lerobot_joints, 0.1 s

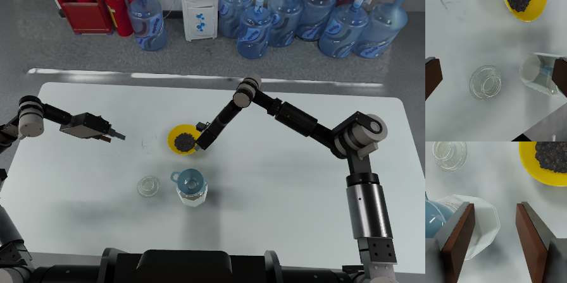R joints 2 89 12 -64 105 80 5, 478 4 217, -11 46 -88, 83 -44 -33, 27. L joints -2 47 -21 -101 -110 80 -54, 489 314 237, 6 -56 -83, -14 -83 55, 74. Camera 30 -46 1162, 44 0 -90, 2 -100 1
{"right_j1.pos": 1.9, "right_j2.pos": 88.5, "right_j3.pos": 12.0, "right_j4.pos": -64.3, "right_j5.pos": 104.7, "right_j6.pos": 79.9, "right_j7.pos": 4.9, "right_grip.pos": 37, "left_j1.pos": -1.9, "left_j2.pos": 46.7, "left_j3.pos": -21.0, "left_j4.pos": -101.2, "left_j5.pos": -109.6, "left_j6.pos": 79.9, "left_j7.pos": -53.9, "left_grip.pos": 100}

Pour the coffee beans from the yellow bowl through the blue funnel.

{"right_j1.pos": 0.3, "right_j2.pos": 87.0, "right_j3.pos": 11.4, "right_j4.pos": -61.4, "right_j5.pos": 104.8, "right_j6.pos": 77.7, "right_j7.pos": 14.5, "right_grip.pos": 39, "left_j1.pos": -1.9, "left_j2.pos": 46.7, "left_j3.pos": -21.0, "left_j4.pos": -101.2, "left_j5.pos": -109.6, "left_j6.pos": 79.9, "left_j7.pos": -53.9, "left_grip.pos": 100}
